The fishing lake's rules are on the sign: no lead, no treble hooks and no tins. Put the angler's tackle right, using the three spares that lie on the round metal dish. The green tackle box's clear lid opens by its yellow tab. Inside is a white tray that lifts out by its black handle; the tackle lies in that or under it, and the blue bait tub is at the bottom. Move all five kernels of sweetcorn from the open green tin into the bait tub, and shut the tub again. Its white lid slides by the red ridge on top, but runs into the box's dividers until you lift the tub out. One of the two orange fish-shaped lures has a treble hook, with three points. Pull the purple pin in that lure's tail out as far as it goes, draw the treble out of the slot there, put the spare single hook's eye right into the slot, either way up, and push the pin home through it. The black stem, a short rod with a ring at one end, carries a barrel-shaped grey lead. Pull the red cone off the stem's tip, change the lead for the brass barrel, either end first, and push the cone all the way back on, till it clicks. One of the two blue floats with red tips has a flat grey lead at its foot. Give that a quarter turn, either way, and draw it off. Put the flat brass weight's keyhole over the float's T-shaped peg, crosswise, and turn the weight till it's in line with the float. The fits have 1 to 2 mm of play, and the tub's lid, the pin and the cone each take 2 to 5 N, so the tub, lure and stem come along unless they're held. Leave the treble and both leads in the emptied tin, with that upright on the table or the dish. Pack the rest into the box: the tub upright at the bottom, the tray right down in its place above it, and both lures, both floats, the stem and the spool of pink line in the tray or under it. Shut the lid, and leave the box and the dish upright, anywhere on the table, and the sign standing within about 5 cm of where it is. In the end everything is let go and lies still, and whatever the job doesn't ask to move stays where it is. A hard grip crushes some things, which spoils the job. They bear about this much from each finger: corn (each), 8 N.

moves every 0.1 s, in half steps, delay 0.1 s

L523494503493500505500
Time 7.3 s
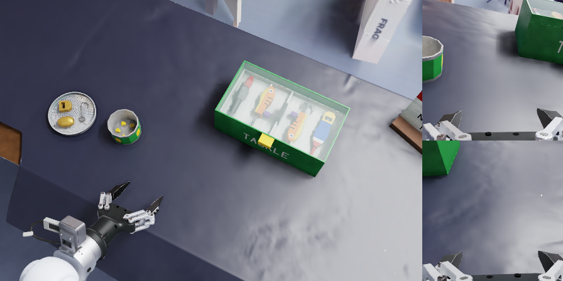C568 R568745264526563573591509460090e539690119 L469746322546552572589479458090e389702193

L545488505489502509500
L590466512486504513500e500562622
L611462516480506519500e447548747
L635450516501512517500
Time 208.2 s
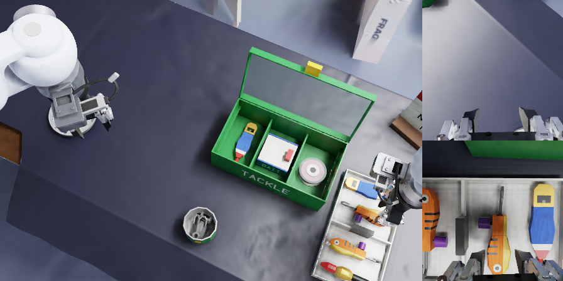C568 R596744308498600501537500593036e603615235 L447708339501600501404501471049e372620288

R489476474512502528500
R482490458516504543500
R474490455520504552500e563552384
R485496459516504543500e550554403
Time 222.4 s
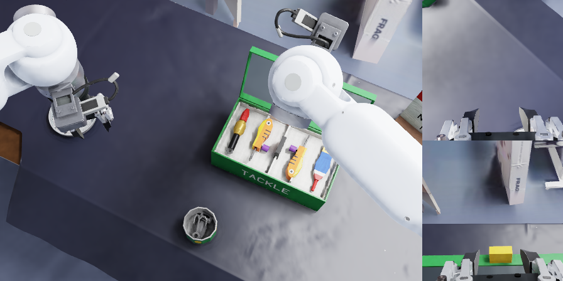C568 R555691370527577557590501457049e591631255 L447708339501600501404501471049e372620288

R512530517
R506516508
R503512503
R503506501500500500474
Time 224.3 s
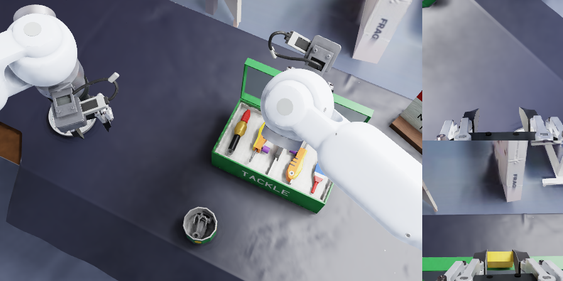C568 R551693359529577558589500455030e595632252 L447708339501600501404501471049e372620288

R458514431502496499500
R459522430
R459532430502496499500e505486491
R460538432e500480496
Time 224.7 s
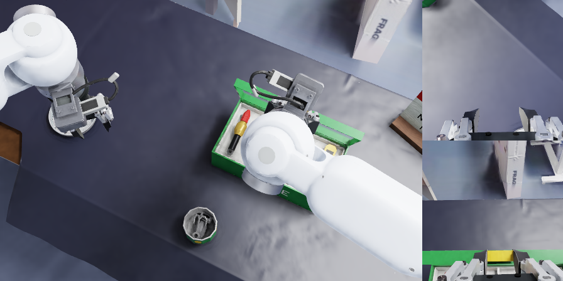C568 R544697344529575560590501456030e597632250 L447708339501600501404501471049e372620288

R462546436501498497500
R465552439
R466560441
R468564446500496500500e486492513
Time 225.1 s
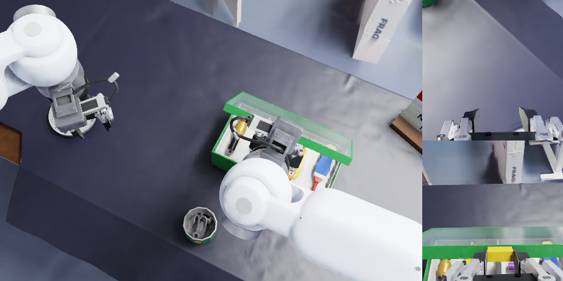C568 R539705334530574561589501455030e596631251 L447708339501600501404501471049e372620288

R473570453e482488519
R478568459501498497500
R481572467
R483578470499498498500
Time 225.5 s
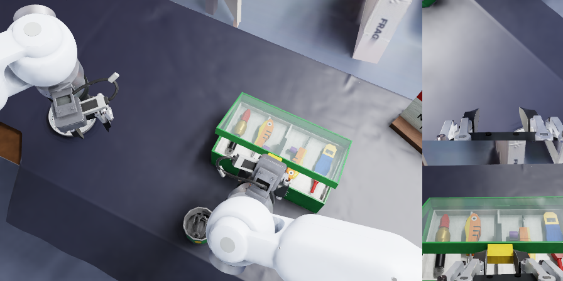C568 R534721326530573562590500456030e593633254 L447708339501600501404501471049e372620288

R490570481e479516522
R492562486502500499500e478512520
R496532495
R497512499
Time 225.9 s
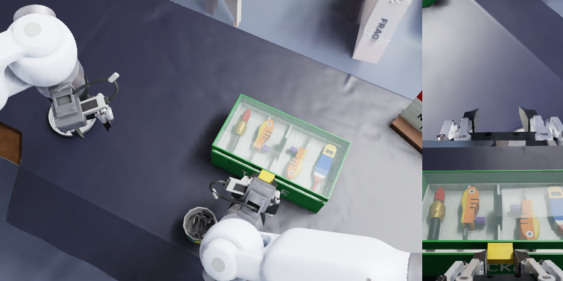C568 R533730324530572562590500456030e590636257 L447708339501600501404501471049e372620288

hold
hold
R498504501
R498506501
R498508501
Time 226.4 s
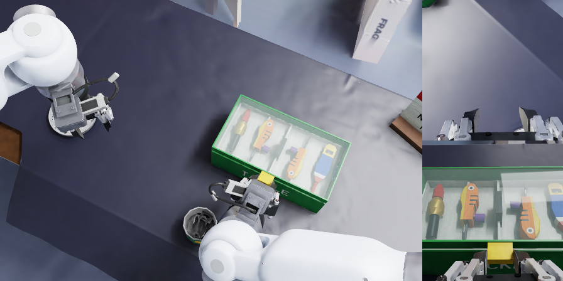C568 R533731323530572562590500456030e590637258 L447708339501600501404501471049e372620288

R498508501
R498508501e493492505
R498508501e493492505
R499506503
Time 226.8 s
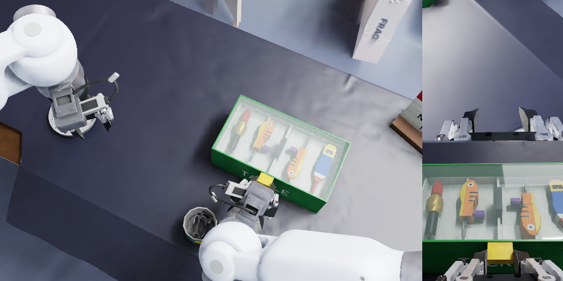C568 R533732323530572562590500456030e589637258 L447708339501600501404501471049e372620288

R500500500
hold
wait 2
R500500500500500500522
R500500500500500500522
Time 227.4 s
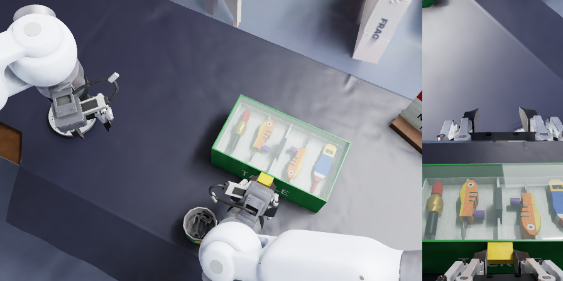C568 R533733323530572562590500456040e589637258 L447708339501600501404501471049e372620288

R500500500500500500517
R500500500500500500505
hold
hold
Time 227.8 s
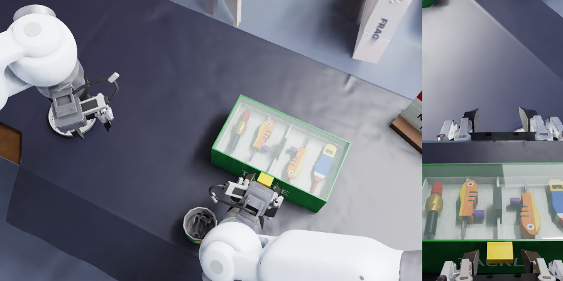C568 R533732323531572562590500456051e589636258 L447708339501600501404501471049e372620288

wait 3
R493488490
R490476481
R482458473
R480450467
R475436463
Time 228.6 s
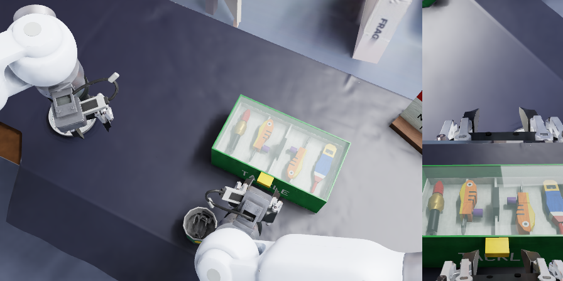C568 R531726318531572562590500456051e589633258 L447708339501600501404501471049e372620288

R473428457
R474438465
R478454474e483444501
R487476486e484458503
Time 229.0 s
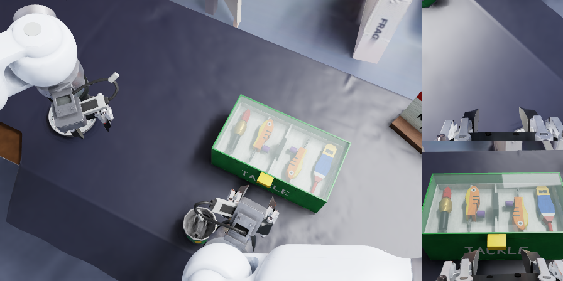C568 R527715310530573561589500455051e588626257 L447708339501600501404501471049e372620288

R497486499
hold
hold
hold
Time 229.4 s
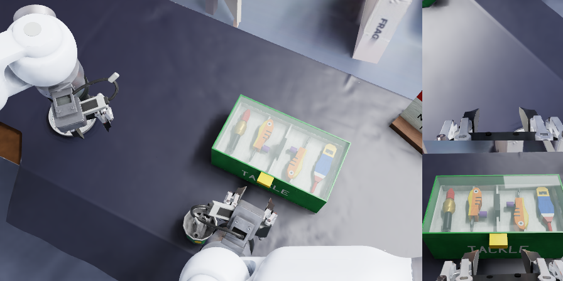C568 R527713310530572562590500456051e587622258 L447708339501600501404501471049e372620288

hold
hold
hold
hold
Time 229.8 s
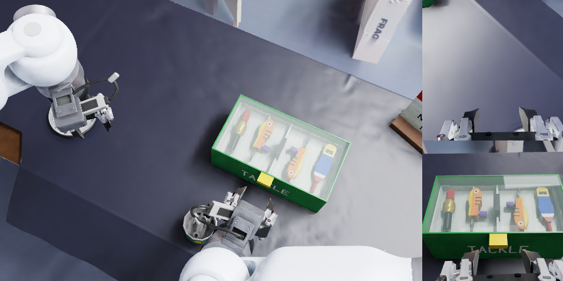C568 R527713310530572562590500456051e587622258 L447708339501600501404501471049e372620288

hold
hold
hold
hold
